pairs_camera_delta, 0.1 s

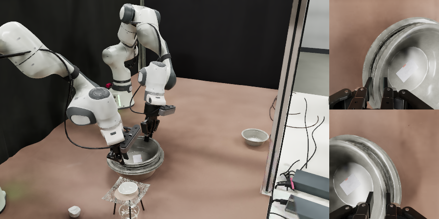R -169 205 1297, 15 75 64, -47 63 -62, 23. L -76 135 1460, -15 97 18, -47 9 -88, 22. Camera 860, 0 -90 -43

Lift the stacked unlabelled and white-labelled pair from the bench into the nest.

R: position x=-3 y=+3 z=+2 rotation rx=+0.0 ry=-0.2 rz=+0.5 grip=+7 | L: position x=+4 y=+0 z=-1 grip=+9
